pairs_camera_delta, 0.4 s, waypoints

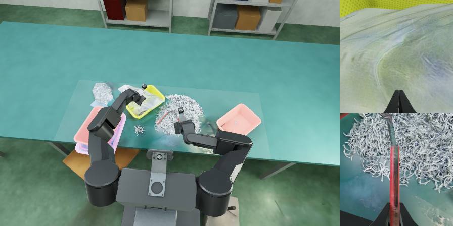R 64 77 1167, -13 2 99, 97 -18 14, 9. L -195 -87 1387, 28 16 95, 77 55 -32, 0. Camera 1229, 2 -52 -85

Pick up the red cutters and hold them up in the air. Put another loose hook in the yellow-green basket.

R: position x=-46 y=-12 z=-8 rotation rx=+0.4 ry=-4.3 rz=-6.6 grip=-9 | L: position x=-4 y=+28 z=+50 rotation rx=-1.1 ry=-1.3 rz=+0.5 grip=-1
